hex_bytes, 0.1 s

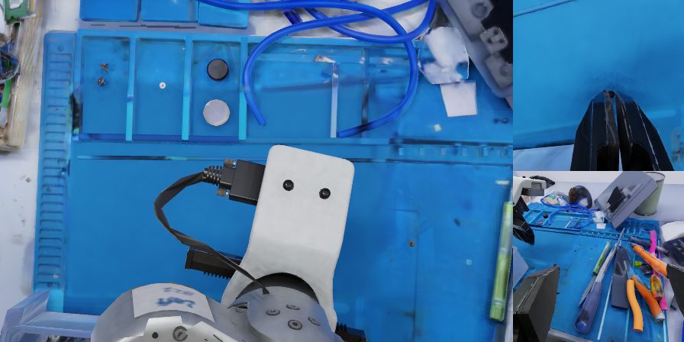R 208 363 -190, -24 28 93, 97 4 24, 80. L 5 470 -56, 1 98 18, 97 3 -22, 4. Camera 497, -2 100 1, 100 2 0

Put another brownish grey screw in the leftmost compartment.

80080080080080080000084B7698138018717E7FFF
